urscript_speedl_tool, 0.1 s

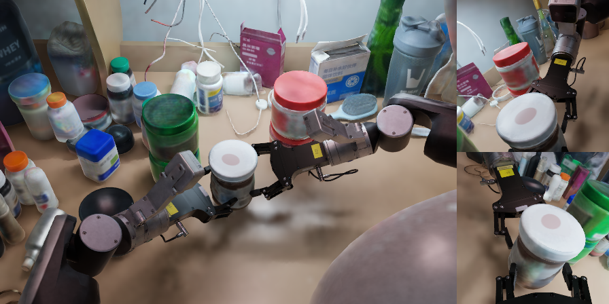R 36 639 540, -94 32 -9, -21 -33 92, 64. L -30 637 508, 66 34 67, 59 32 -74, 66. Camera 726, -1 73 68, 100 1 0

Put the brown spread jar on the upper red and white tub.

speedl(in_tool([0.160, 0.111, -0.072, -0.03, -0.04, 0.01]), a=5) # right
rq_move(50) # right
speedl(in_tool([0.183, -0.101, -0.022, -0.09, -0.01, 0.05]), a=5) # left
rq_move(49) # left
